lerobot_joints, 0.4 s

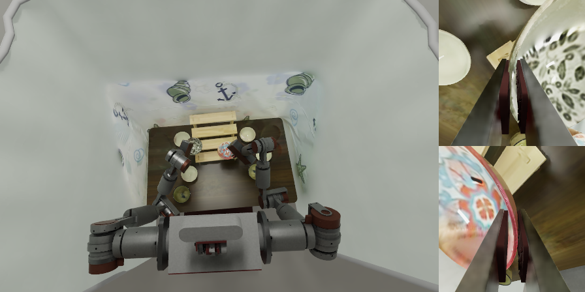R joints 122 -103 -93 -97 8 119 56, 419 -119 200, 14 30 -94, -66 -68 -31, 6. L joints -100 -109 135 -117 14 118 -102, 442 148 212, 30 -15 -94, 85 -42 33, 4. Camera 74 -34 1425, 32 0 -95, -4 -100 -1
{"right_j1.pos": 122.0, "right_j2.pos": -103.0, "right_j3.pos": -92.9, "right_j4.pos": -96.8, "right_j5.pos": 7.6, "right_j6.pos": 119.0, "right_j7.pos": 55.9, "right_grip.pos": 7, "left_j1.pos": -100.2, "left_j2.pos": -108.8, "left_j3.pos": 134.9, "left_j4.pos": -117.1, "left_j5.pos": 13.9, "left_j6.pos": 118.4, "left_j7.pos": -101.8, "left_grip.pos": 5}

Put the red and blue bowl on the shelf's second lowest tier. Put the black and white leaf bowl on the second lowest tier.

{"right_j1.pos": 122.5, "right_j2.pos": -102.5, "right_j3.pos": -92.8, "right_j4.pos": -94.2, "right_j5.pos": 8.0, "right_j6.pos": 116.6, "right_j7.pos": 54.9, "right_grip.pos": 0, "left_j1.pos": -100.3, "left_j2.pos": -107.5, "left_j3.pos": 138.2, "left_j4.pos": -115.3, "left_j5.pos": 12.9, "left_j6.pos": 116.0, "left_j7.pos": -105.8, "left_grip.pos": 0}
